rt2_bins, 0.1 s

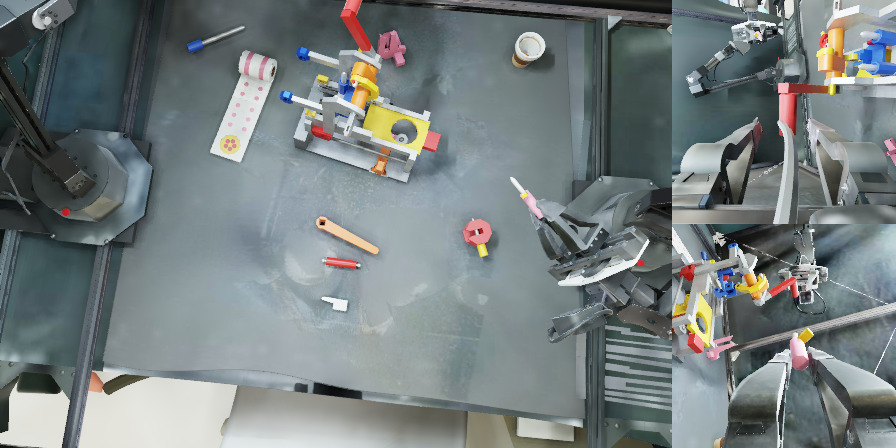R -22 -237 245, 57 82 8, 13 -18 97, 11. L 251 50 292, -45 -83 -34, 7 35 -94, 41. Camera -196 22 919, 19 1 -98, 9 -100 1

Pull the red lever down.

0 128 128 128 128 129 128 255 127 127 128 128 128 128 77
